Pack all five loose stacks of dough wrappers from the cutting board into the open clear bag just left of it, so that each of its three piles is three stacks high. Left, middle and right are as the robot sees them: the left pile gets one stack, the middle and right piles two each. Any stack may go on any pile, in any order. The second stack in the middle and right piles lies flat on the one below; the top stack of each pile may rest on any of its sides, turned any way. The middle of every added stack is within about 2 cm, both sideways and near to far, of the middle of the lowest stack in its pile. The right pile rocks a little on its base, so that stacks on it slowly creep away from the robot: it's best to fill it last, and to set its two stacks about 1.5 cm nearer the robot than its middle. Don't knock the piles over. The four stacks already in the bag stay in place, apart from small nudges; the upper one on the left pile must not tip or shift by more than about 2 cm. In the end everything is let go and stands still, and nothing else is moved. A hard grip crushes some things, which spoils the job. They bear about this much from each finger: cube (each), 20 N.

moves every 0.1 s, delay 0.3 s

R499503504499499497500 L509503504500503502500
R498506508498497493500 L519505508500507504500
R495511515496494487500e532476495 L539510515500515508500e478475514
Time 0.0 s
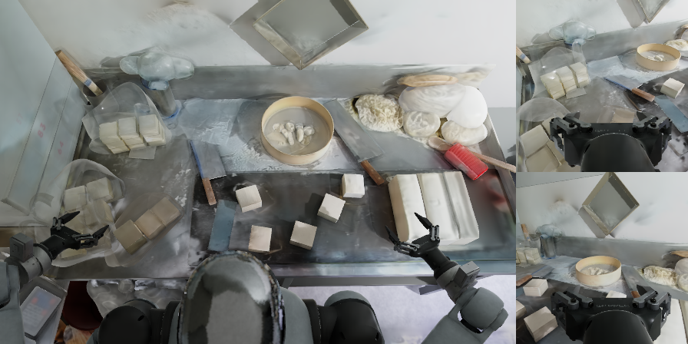C563 R607740343460529587591503541102e582751213 L384738341532559574591503458102e383706200

R493516520494492482500e542468497 L551514520500521511500e467468524
R489520522491490477500 L558517520499526513500
R490521524490489475500 L555516520499527514500
R489518524489488475500 L552515518500527514500
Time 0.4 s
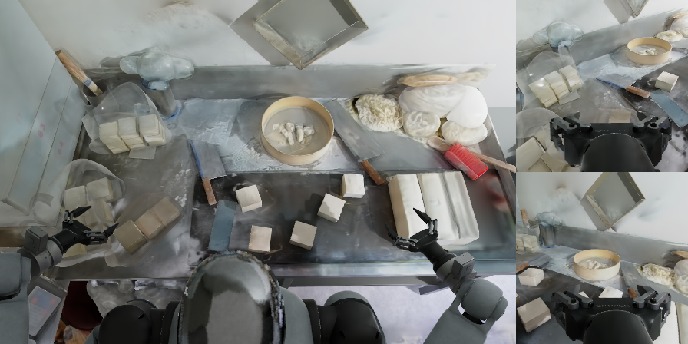C563 R606744348461538584589493545102e590747214 L394741345537561570584511446102e377702205

R491518523489488476500 L550514517500527514500
R491517521489489477500 L548514516499527514500
R492518520488490479500e547449540 L546513517500527514500
R491517520487489480500e544445547 L542512517500527515500
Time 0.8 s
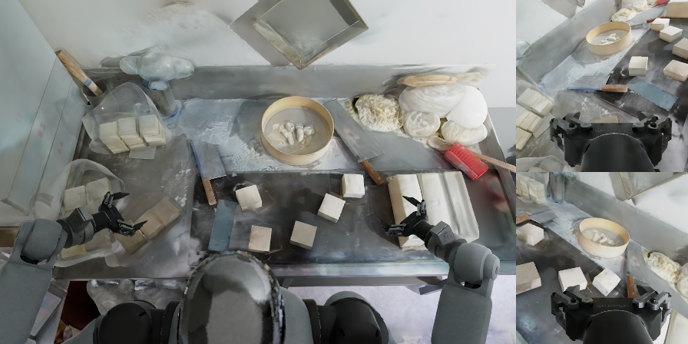C563 R603753358468565569573471562102e612731222 L418748353548571552550527417102e361694229

R493519519487489481500 L541512516500527515500
R495519519487490483500 L541511518500526514500
R496518519487491484500 L540512517500526514500
R497517520487491486500 L540511518500526514500
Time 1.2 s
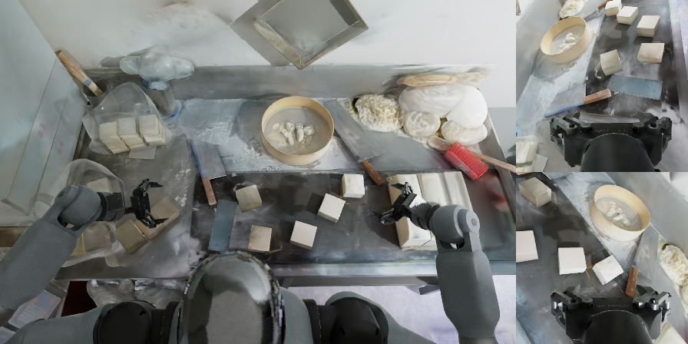C563 R601760366479582554557466575102e628714236 L434753358549580535513533407102e354690255

R497517520487491487500 L540511518500526514500
R499519520487491488500 L540512519500526515500
R499520520487491489500 L540513519500526515500e538480581
R499521521488491490500 L541515520500526515500e547479577
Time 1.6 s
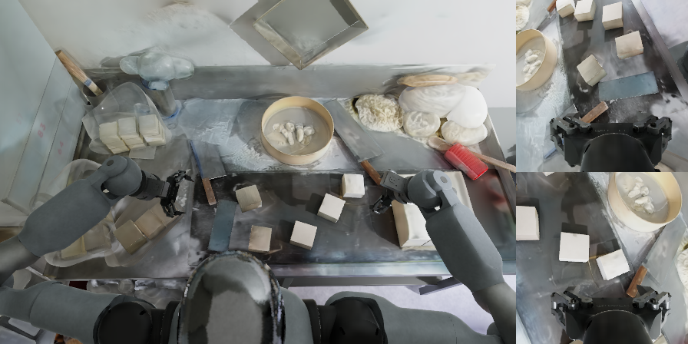C563 R598768374491594533537473589102e636688264 L454758364540590517465532412102e359685293

R498521522488490492500 L540518522500526515500
R498521523488490494500 L543523522499526515500
R498521525489490496500 L544527523500525515500
R498520523492492497500 L541531522500522513500e573490549
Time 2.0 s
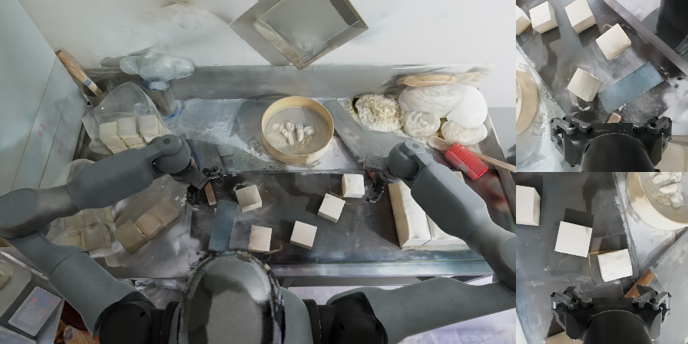C563 R597776382499599515521486597102e631671291 L471765370524597505428521434102e379678323

R499518520493494498500 L538532520500520512500e573492539
R498513514495496499500 L525524518500513509500
R499510512497497499500 L517517513500507505500
R500505505 L504509508500502502500
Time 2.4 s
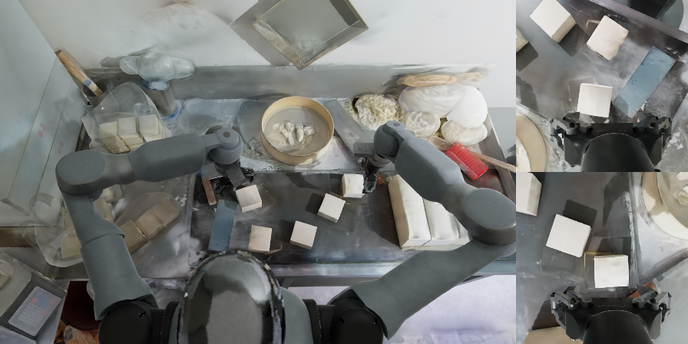C563 R595783390502600502508498600102e621667310 L489776377505600501407505463102e405676342

R500502502 L502503502e507495502
L499500501e503493500
hold
hold
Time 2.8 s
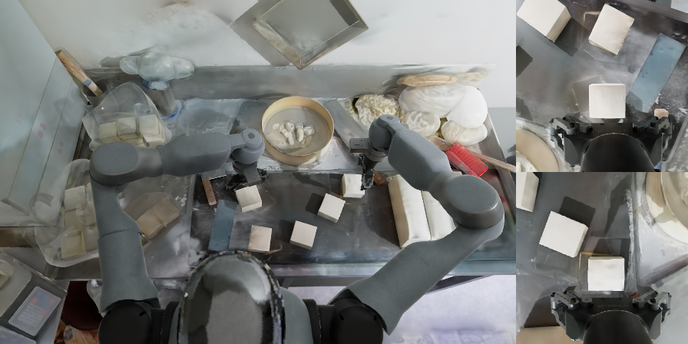C563 R595785393503600499506501600102e617668316 L494781380501600500405501469102e417676347

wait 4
R498510499 L502511498
R497520498 L502522495
R497531497 L501533493
R498534498 L500537494e509513504
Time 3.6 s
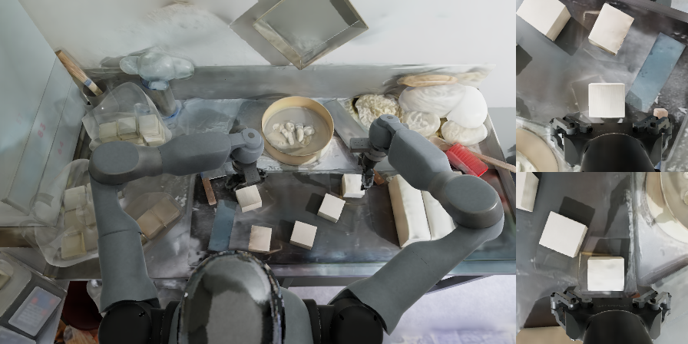C563 R595786393502600500506500600102e617669317 L494781380502600501405502470102e418676347

R499530498 L500532497e510510504
R500524499 L498525500
R500513501500500500494 L498514502501500501494
R500507500500500500494 L498508500500500501494
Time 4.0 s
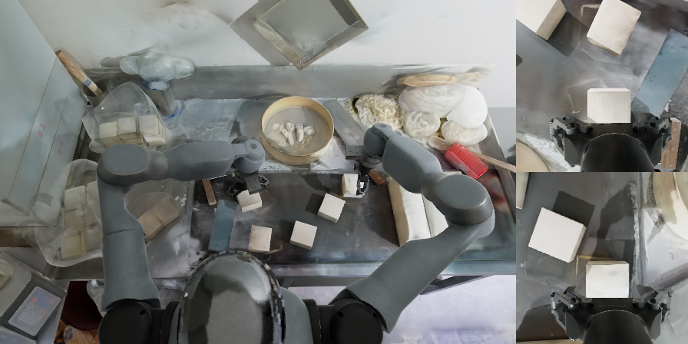C563 R594799392502600499506501600102e616674320 L495795377502600500405502470102e420680348

R500502501501500500488 L500502500500500500488
R500501500501500500488 L500501500500500500488
R500500500500500500488 L500500500500500500488
R501500500500500500488 L500500500500500500488
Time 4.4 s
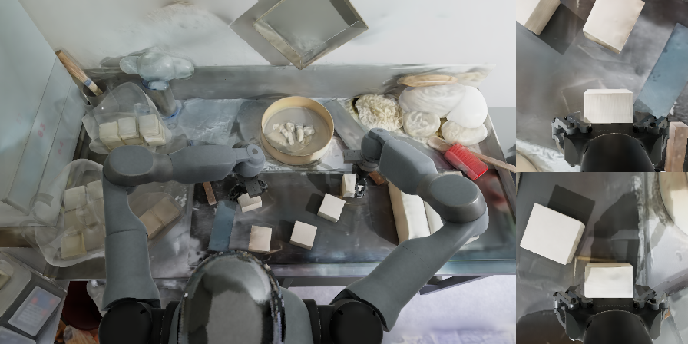C563 R594802392502600499506500600095e615676321 L495799378501600501405501470095e421682349

R501500500500500500488 L499501500500500500488
R501500500500500500488 L499500500500500500488
R501500500500500500488 L500500500500500500488
R500500500500500500494 L500500500500500500494
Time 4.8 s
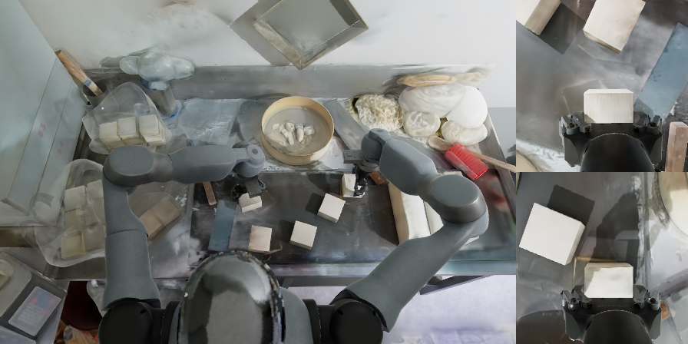C563 R594802392502600499505500600081e616676321 L495799378501600501405501470081e421682349

R500490500500500500494 L499492500500500500494
R500481500500500500494 L499483500500500500494
R490463500501495500504 L488467499500504500504
R480451498501489500500 L479457497501509500500
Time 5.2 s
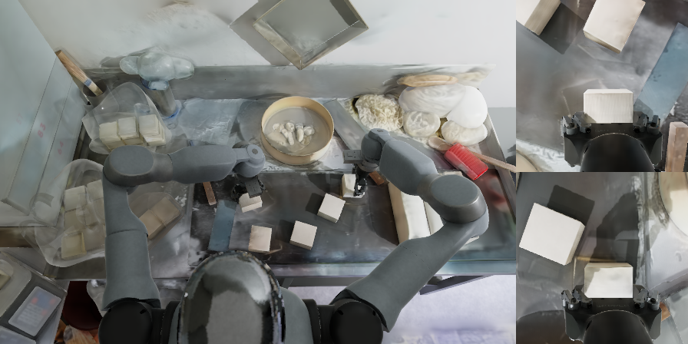C563 R594802391502600499505501600081e616675320 L494798378501600500405501470079e420680348

R459457494501481500500 L460465495501514500500
R445470491501477500500 L450477490500519500500
R433485485500474501500 L440490487500521500500
R433493486500472501500 L442495487500522500500
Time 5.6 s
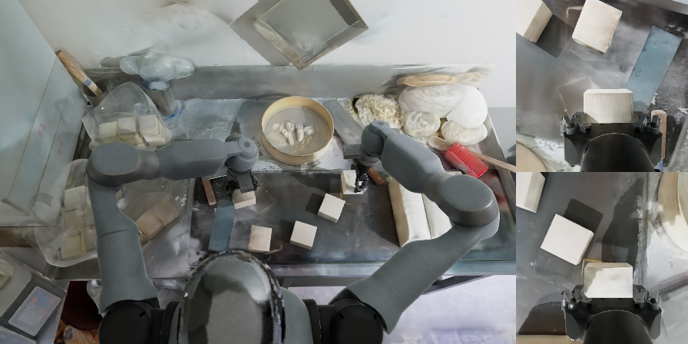C563 R587787390503600500492500600081e616669319 L485785377501600501402501482079e410674344

R433498485500470500500 L441499486499523500500
R433500485500470500500 L442499487500524500500
R433501484500470500500 L441498488500524500500
R435501484500470500500 L443498487499525499500
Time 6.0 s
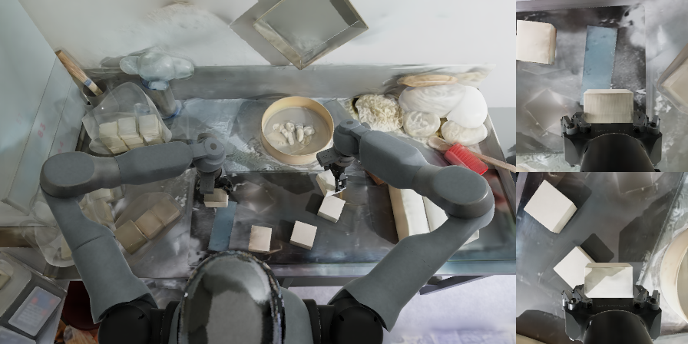C563 R565783386502600500460500592081e611664323 L463783375501600500400501510079e394669335

R434502484500470500500 L441498488500524500500e526411479
R434504485500471500500 L429497485500526502500e517429474
R435511485500473500500 L419500475499525502500e491462462
R437517485500475500500 L424503468498523501500e476484458
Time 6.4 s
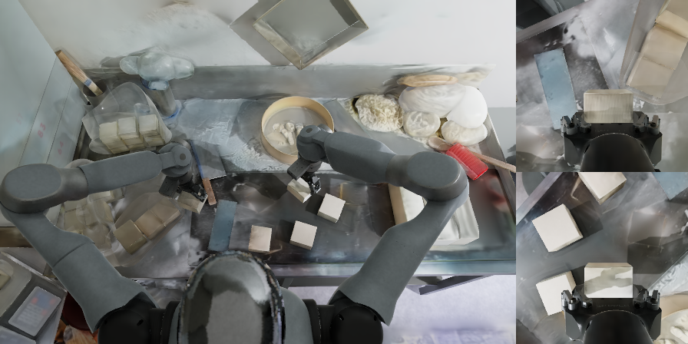C563 R536784380502600501422501563081e596663334 L441783372503600501411502545079e382658321

R445522487500480500500 L444507465498517500500
R452524490500484500500 L460508468499512500500
R467520493500492500500e477523512 L479505478500506499500e502486488
R477514496e488522508 L486504484e512482498
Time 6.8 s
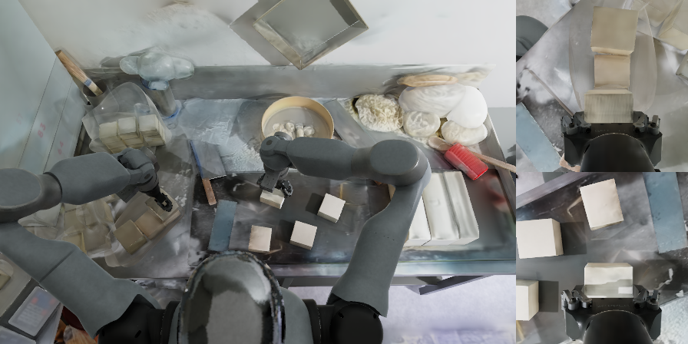C563 R512790375501600502405501533081e581666343 L411785364500600499429500571079e381644311

R489506500 L493500494
R494501501 L498500497
R499499502 L502498502
R499499502 L502498502
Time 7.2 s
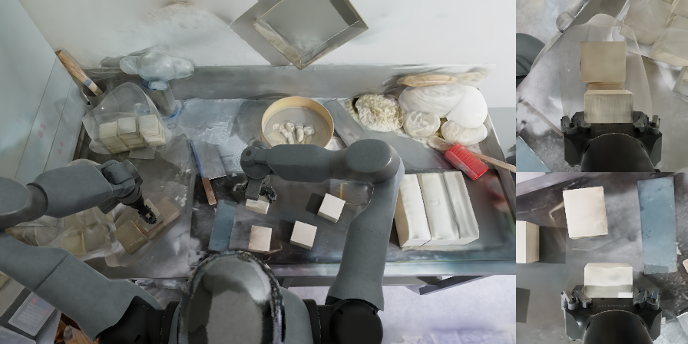C563 R503797373501600501403501526081e573673347 L404787357501600499433501574079e380641306

R499499502 L502498503
R499499502 L502499502
L501499502
hold
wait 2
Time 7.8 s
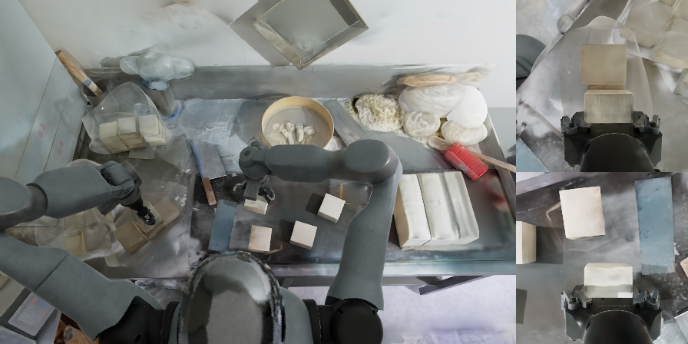C563 R502797373501600502403501526081e573673348 L404787357501600499433501574079e380640306

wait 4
R500504500 L499504499
R500508500 L498509498
R500512500 L496512495e513495513
R500513500e503516502 L495512495e516493515
R500510500e505515501 L493509495
R500506499 L495507495
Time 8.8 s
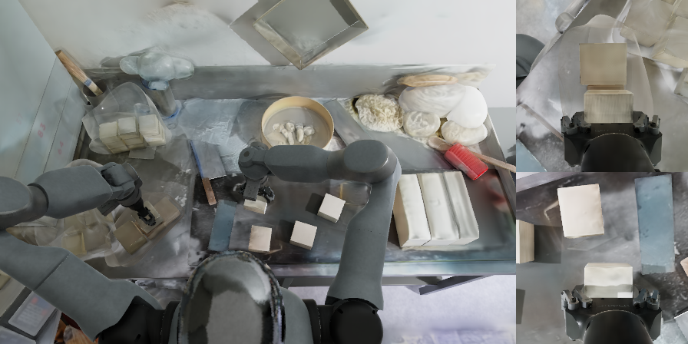C563 R502799374501600502403501526081e573675348 L405789357502600500433502574079e381641307

R500502500500500501522 L497504497500500500522
R501502500500500500522 L498503498500500500522e510495507
R500502499500500500517 L499502498500499500518e510495507
R501502498499500500505 L498502497499500501506
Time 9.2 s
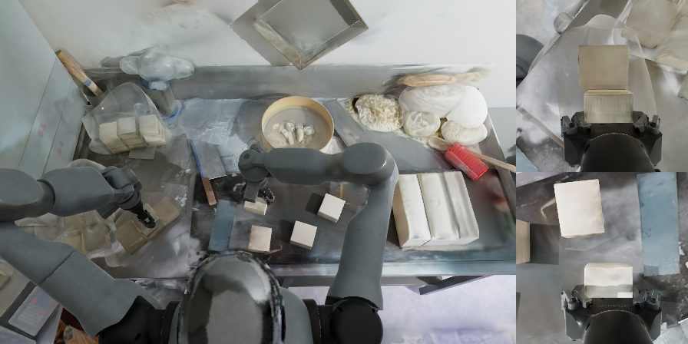C563 R502801374501600502403500526084e573679348 L403791356501600500434501575083e385639311

R501502498 L498502496
R501501498 L498502496
R501501498 L499501498
R501501498 L500501498
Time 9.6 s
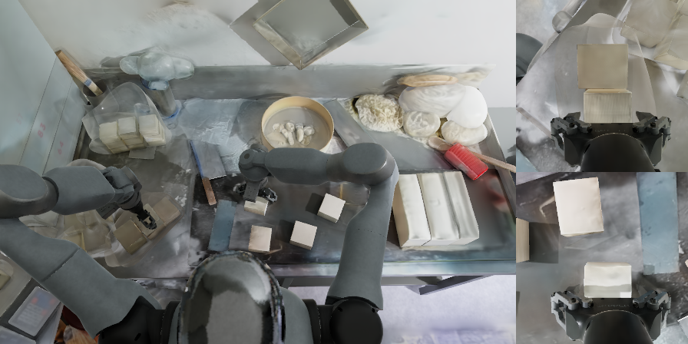C563 R502801375501600502403500526101e573679348 L403792356501600500434501575100e387638312

hold
hold
hold
R500495500 L500489500
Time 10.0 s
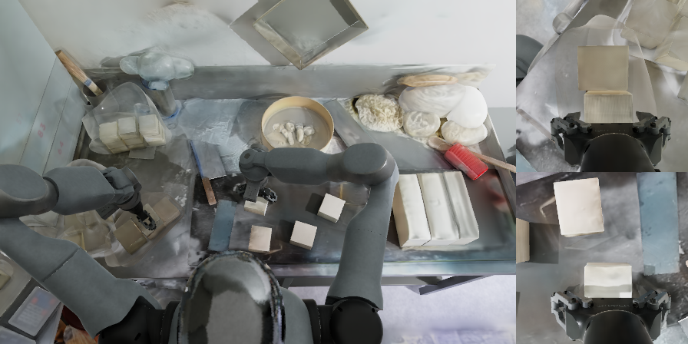C563 R502802374501600502403500526101e574678348 L403792356501600499434501575100e387637311

R500489500 L500478500
R504475501 L508460501501499500500
R508466501 L515449499500498500500e526460477
R523466502501501500500e531484488 L541464497500494500500e535467494
R536471500501502500500e540487484 L559486495500491501500
R545482499501504501500 L571500488499491500500
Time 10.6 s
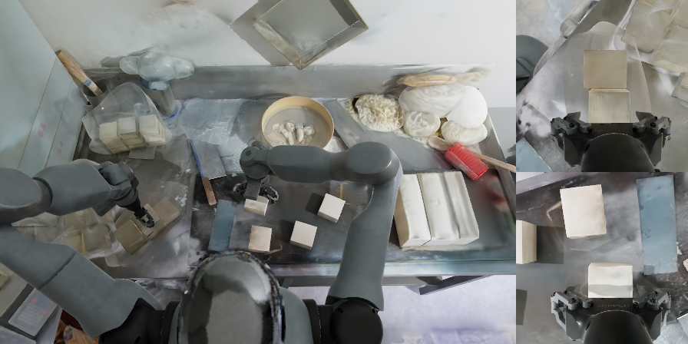C563 R504794374501600501404501526101e578675346 L406778355501600499432502573100e391630307

R548489499501504501500 L570501489500490500500e543489523
R551495498500504500500 L569501489500488500500e550490524
R550495499500504500500 L568500491500488500500
R550495500501505500500 L569500492499488500500
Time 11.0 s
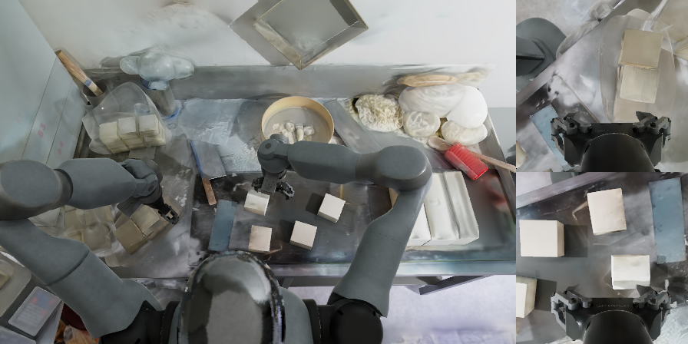C563 R518787373501600502405500530101e590671340 L428774353501600500421501562100e403623309

R551495500501505500500 L569500493500487501500
R551496499501504500500 L569501495501487501500e521514523
R550497499501504500500 L569501496501488500500e509521527
R549500499500504500500 L572506494500488498500
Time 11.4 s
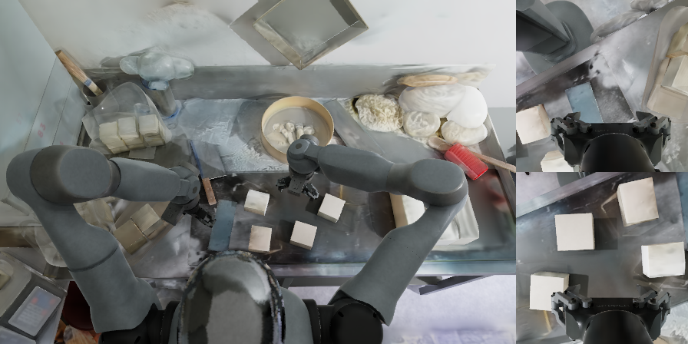C563 R541785371501600501407500537101e607669328 L459775347501600499409501541100e424621318

R548501500500504500500 L571511497501489499500
R542502501501503500500 L562518497500491500500e525537535
R536503502501503500500 L556521499501493500500e513547538
R524502501 L543518498500495499500
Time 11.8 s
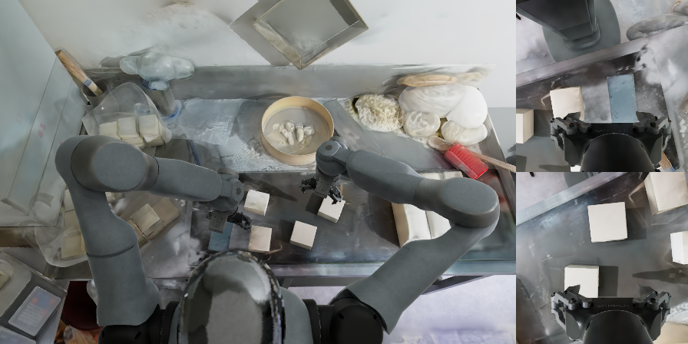C563 R559785370501600501409500541101e617670317 L483777343501600500403501525100e435627327

R517501502 L531512499
R507500503 L514505502e498518511
R503499503 L506502501e494510506
R501499502 L502499502
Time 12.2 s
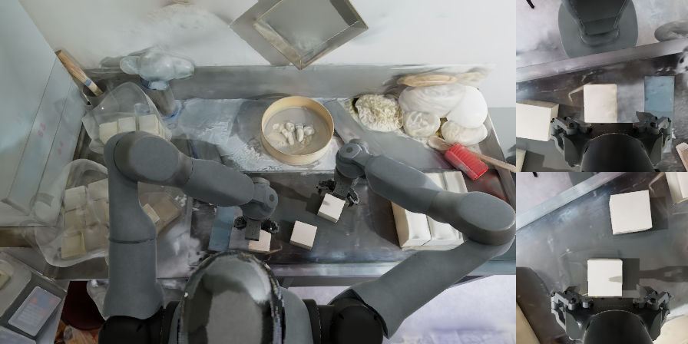C563 R571786369501600501410500544101e623672309 L503785341500600500401500517100e444641337

R501499502 L501499502
R501499502 L501499502
R500499502 L501499502
R500499502 L501499502
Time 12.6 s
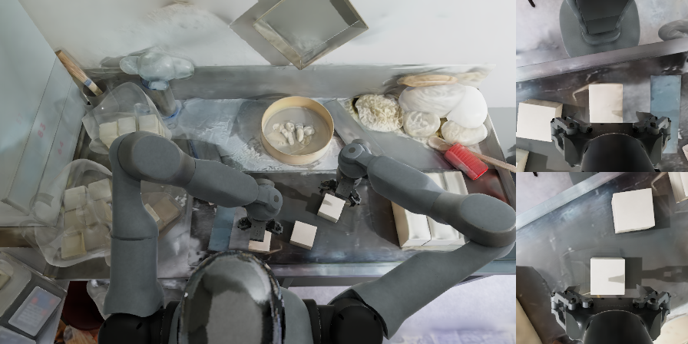C563 R572786369501600501410500544101e624672309 L505785340501600500401501517100e444644340

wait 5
R499509498 L500509498
R498519497 L499519496
R499530493 L499529494e490536517
R500535494 L499532495e486545520
R500531495 L501527494
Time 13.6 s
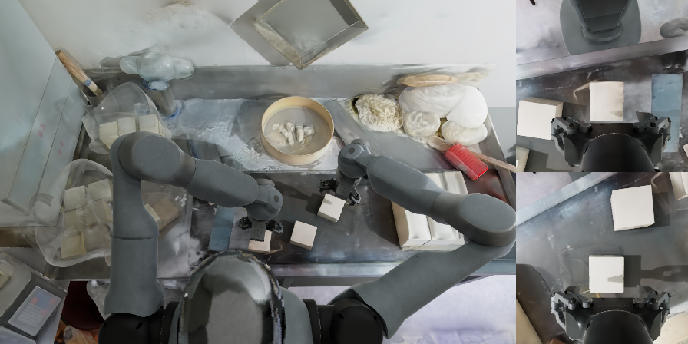C563 R572789370501600503410500544101e623673310 L505788341501600501401501517100e444648341

R501525496 L501520497
R501514498499500500494 L500513500500500500494e487527508
R501508498499500499494 L500508499499500500494e481529507
R500503499500500500488 L502503498499499499488
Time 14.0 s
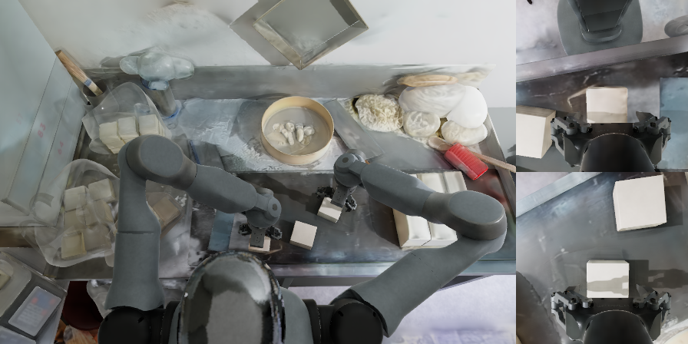C563 R571800369501600502410500543101e622676313 L505799340501600501401501517100e441661347

R500502498500500500488 L502500499500500499488
R500502497499500500488 L500500499500500500488
R499502497499500500488 L500500498500500500488
R500501497499500500488 L500500498500500500488
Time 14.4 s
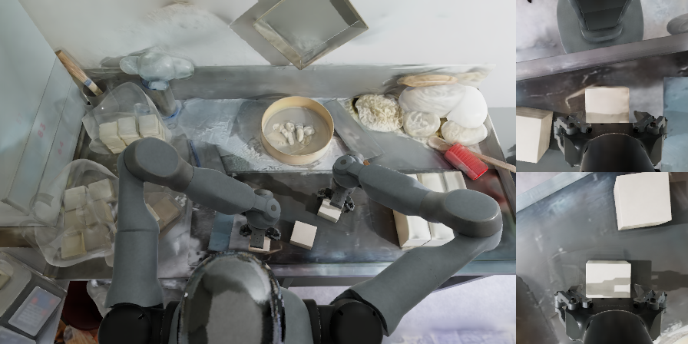C563 R572802369501600502410500544089e621677314 L505801340501600501401501517089e438667348

R500501498500500500488 L500500498499500500488
R500500499500500500488 L500500499499500500488
R500500499500500500488 L500500500500500500488
R500500499500500500494 L500501500500500500488
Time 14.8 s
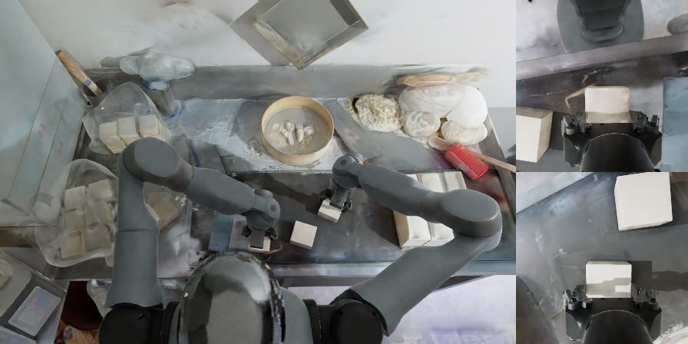C563 R572802368501600502410500543076e621677314 L505800339501600500401501517074e438667348

R500500499500500500494 L500501500500500500494
R500494499500500500494 L499489500500500500494
R500487499500500500504 L499478500500500500494
R497471501 L486461502500503500504e464489492
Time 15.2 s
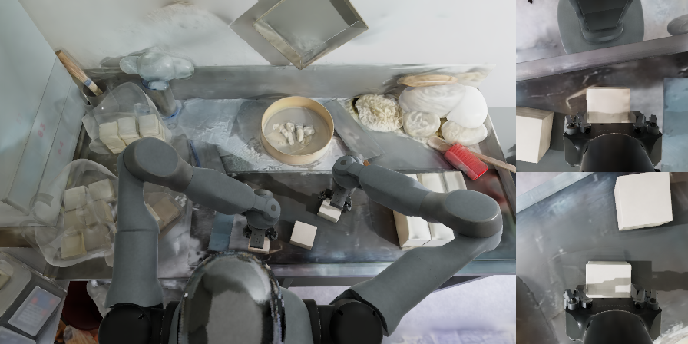C563 R572802368501600502410500544075e622677313 L505800339501600500401501517073e437666348

R494460503 L473451502500506500500e447485486
R481454501 L454460503500508499500
R471454496501501501500 L444472503501510499500
R459465490 L433486502500510500500
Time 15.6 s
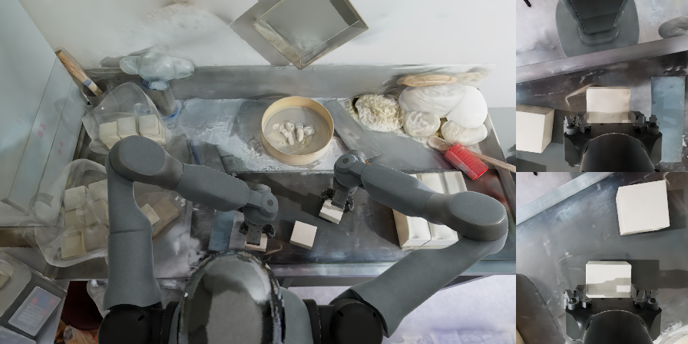C563 R572794366502600500410501544075e622674311 L498788340500600499402500520073e425662345

R453476488 L433491501499511500500
R448488483501500500500 L432494501499511500500
R447494484 L433493502500512499500e435508449
R447499482 L433493502500512499500e439513444
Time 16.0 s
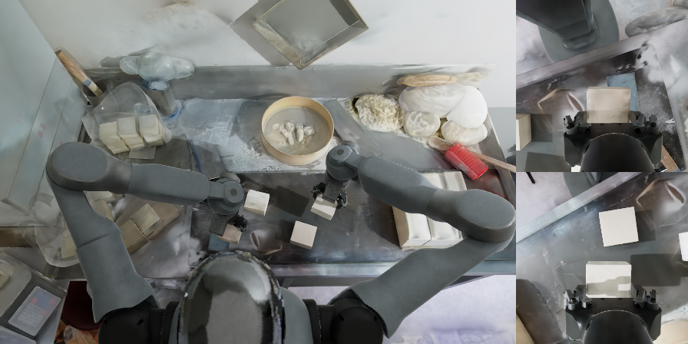C563 R558781363501600500411501546075e620669313 L473780344501600500406501535073e399657333

R447500481500500500500 L433494503499512500500
R447501481 L434493504500511500500
R447503482501500501500 L431492506500511500500
R448509482 L424491506500511501500
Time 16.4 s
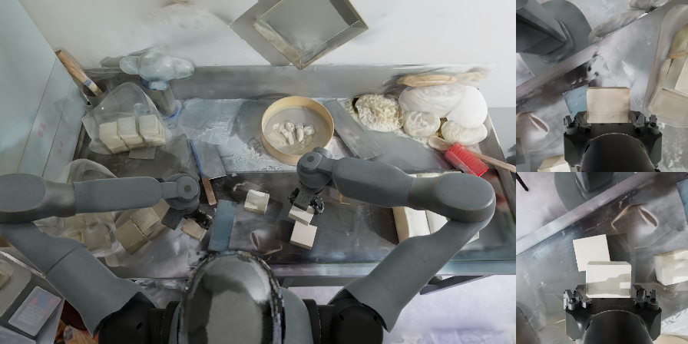C563 R537780356502600501412501548075e610667324 L445778347501600499415501552073e378654314

R449513482500500500500 L420492506500510502500e501471462
R452520483 L425495500500508501500e493486463
R454525486500501501500 L431497495500508500500
R463526488 L438501483500506500500
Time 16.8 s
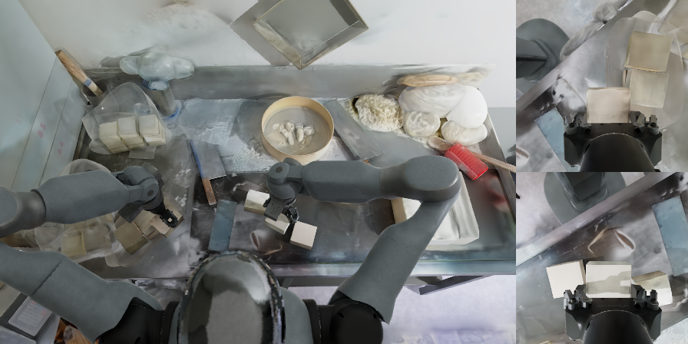C563 R517783349502600501413501549075e596669336 L417775350501600499425501567073e377638298

R470524491 L446503477501505500500e510480480
R479517495 L465504476e517477493
R485511498 L474501481
R492504502 L491501491
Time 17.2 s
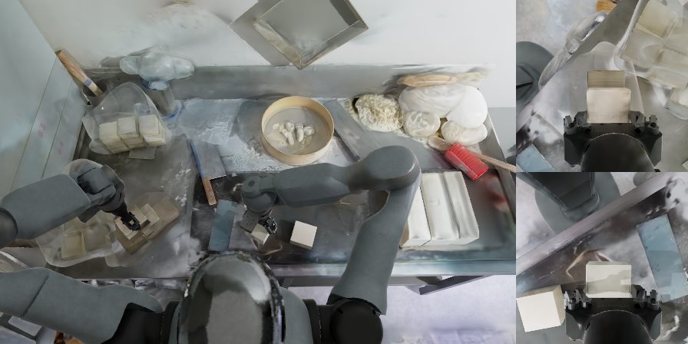C563 R502793345502600501413501549075e582675344 L393776345502600500433501575073e375634287

R496501503 L498500497
R498499503 L502499501
R498499503 L501499501
R498499503
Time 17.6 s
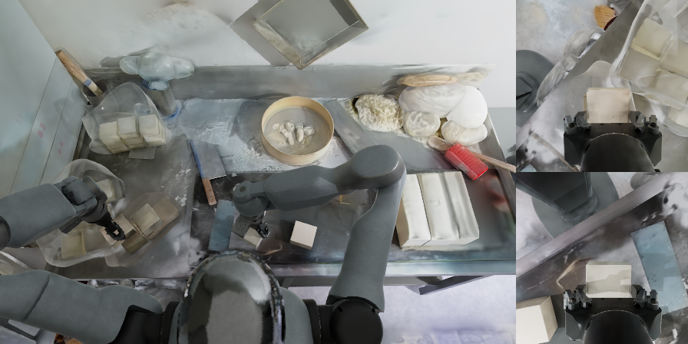C563 R499796343502600500413501549075e578678347 L386777341501600499433501575073e378630285

R499499502 L501499501
hold
hold
hold
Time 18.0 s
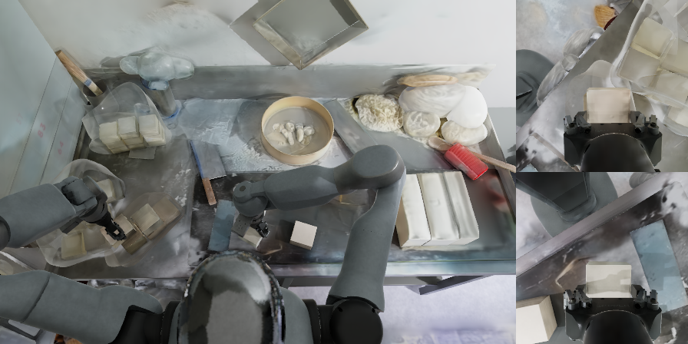C563 R498796344501600501413501550075e578678347 L386777341501600500434501575073e378630285

R500504500 L500504501
R500509500 L500508500
R500512499 L500512500
R501513499 L500512501e504501515
R501510499 L500508501e507498515
R502507499 L498504501
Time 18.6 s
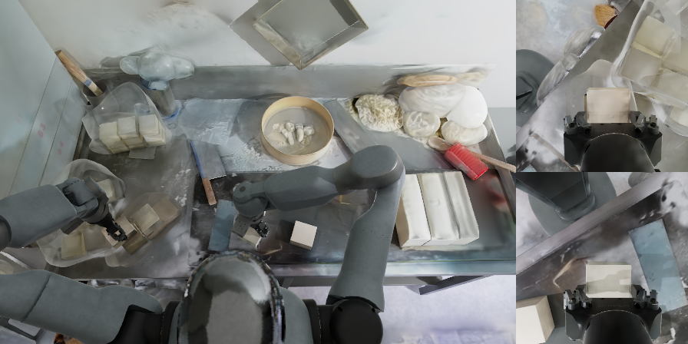C563 R498799344501600501413500549075e577680347 L386779341501600499434501575073e378630286

R501504500500500499527 L498503501500499500529
R501503500500500499527 L499502501500499500529
R501502499500500500521 L499501501500499500523
R502502499500500500506 L499501500500499500507e503499505
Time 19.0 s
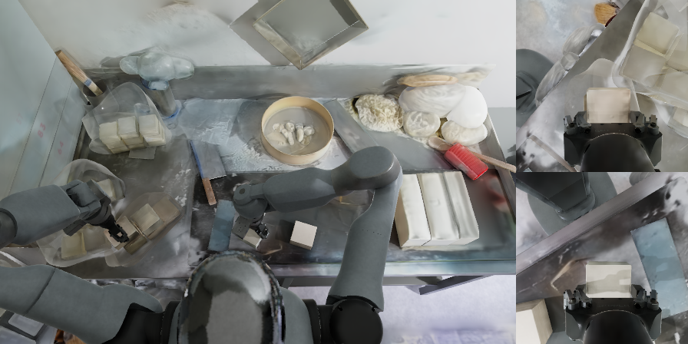C563 R498801344501600502413500549080e577681347 L387782341501600499434501575078e379631290

R502502498 Le503499504
R501502498 L498501500
hold
hold
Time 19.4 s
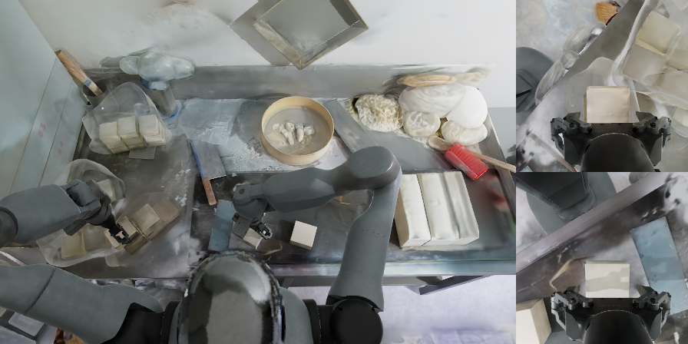C563 R498801345501600502413500549102e576681347 L387782341501600500433501574100e379631290

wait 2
R500493500 L501489500
R500487500 L501477500
R501472501 L521468502
R503462502 L541466502499498500500
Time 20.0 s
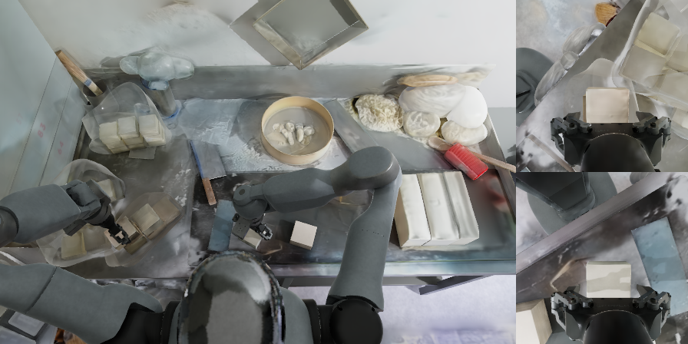C563 R498801344501600502413500549102e577680347 L386781341501600499433501574100e381629289

R510453505 L562481504500498500500e531478513
R517451505 L569497505500497500500e534484531
R528455507 L573507499498497500500
R535460508 L571506501499496500500
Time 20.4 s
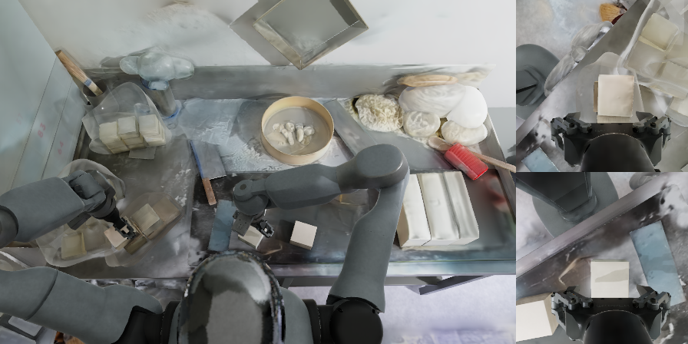C563 R500788344502600501413501549102e582674344 L400769344501600501429500571100e388622289

R543469509 L572506502499496500500e543494540
R546475510 L571506502499496500500e553493541
R550480510e542483464 L570506504500496501500
R550482510e539484461 L570506504500496500500
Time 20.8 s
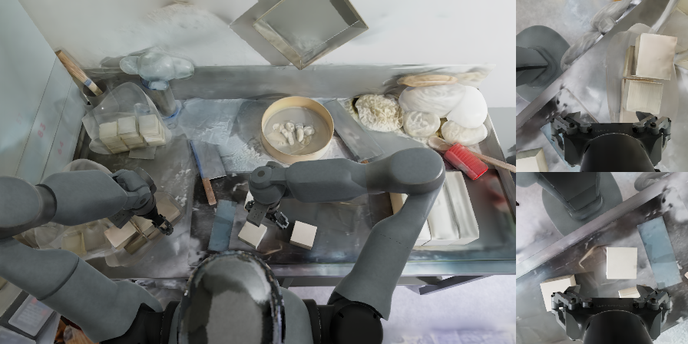C563 R512774346501600501413501549102e594665336 L426771344501600500424501565100e400619300

R551484510 L570506506500496500500e533512532
R552487510 L570506508500496500500e525518533
R551492510 L571509507500496499500
R551495510e528501462 L571512508500496500500
